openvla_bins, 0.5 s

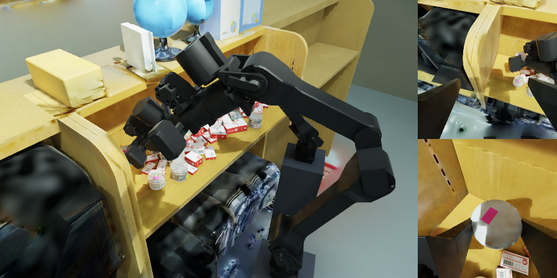R -251 43 932, -76 45 46, 14 -59 80, 52. L -96 -11 604, -72 35 59, 35 -55 76, 86. Camera 697, 0 -80 -60

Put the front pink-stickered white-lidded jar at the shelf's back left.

99 164 132 128 125 127 137 128 128 128 128 128 128 255
